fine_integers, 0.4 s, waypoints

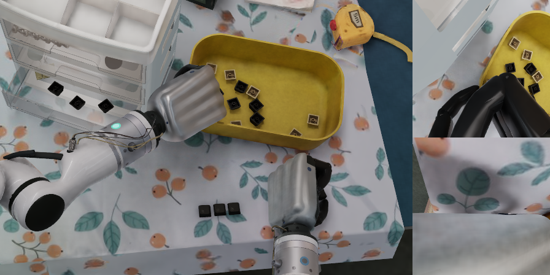R 290 -284 8, 17 -59 -79, 96 29 -1, 25, tips -11 98 112, -27 120 138, -27 80 81, -39 88 64, -56 85 55. L 426 -86 48, 38 -7 -92, 29 -94 19, 3, tips 1 100 106, 23 108 136, 24 80 83, 37 88 66, 53 88 56. Camera 2 9 866, 41 -13 -90, -7 -99 11
29045,-28447,760,15270,20537,-5347,2461,-1060,9772,11247,-2705,12037,13780,-2740,7967,8103,-3949,8839,6400,-5555,8492,5478,42581,-8646,4768,29134,4873,5580,262,143,10020,10573,2327,10773,13612,2448,8042,8345,3749,8754,6627,5325,8782,5632

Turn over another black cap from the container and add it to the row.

28979,-28452,642,15031,20203,-5594,1854,-1045,9792,11204,-2696,11874,13727,-2740,7967,8103,-3949,8839,6399,-5555,8492,5478,42581,-8648,4770,29119,4864,5590,0,160,10005,10644,2320,10726,13586,2448,8042,8345,3749,8754,6627,5325,8782,5632
